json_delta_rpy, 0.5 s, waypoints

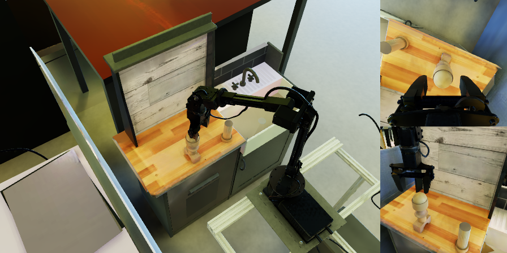R 269 121 177, 0 0 -100, -43 90 0, 55. Camera -216 458 990, 50 -32 -80, -53 -85 0

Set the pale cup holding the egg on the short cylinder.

{"arm": {"position": {"x": -17.6, "y": -7.7, "z": 11.3}, "rotation": {"roll": -0.1, "pitch": 0.4, "yaw": -0.1}, "grip": 1.00}}
